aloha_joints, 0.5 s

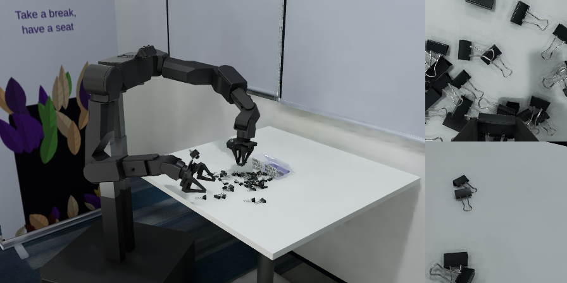R joints 4 5 -1 -105 -5 0 32, 447 -230 69, 94 0 -34, 0 -100 0, 99. L joints 79 -6 -103 50 61 -58 -47, 509 -6 80, -4 -14 -99, -95 30 0, 25. Camera 987 -1670 802, -32 88 -34, 94 34 0
[1.386, -0.110, -1.795, 0.873, 1.067, -1.008, -0.827, 0.25, 0.066, 0.085, -0.022, -1.837, -0.089, 0.002, 0.554, 0.99]

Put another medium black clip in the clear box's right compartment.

[1.392, -0.114, -1.792, 0.871, 1.062, -1.011, -0.823, 0.20, 0.060, 0.084, -0.021, -1.838, -0.088, 0.001, 0.559, 0.99]
